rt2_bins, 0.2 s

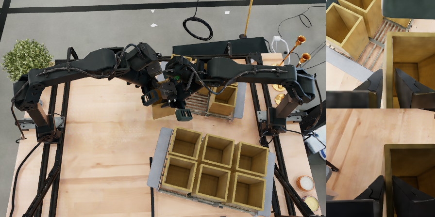R 32 -10 255, -13 62 -77, 97 23 1, 6. L 110 12 258, 13 -56 -82, -97 -23 0, 11. Camera -288 1 1034, 36 -1 -93, -4 -100 0

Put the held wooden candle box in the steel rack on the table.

0 128 128 128 128 128 128 255 126 131 133 127 128 127 158
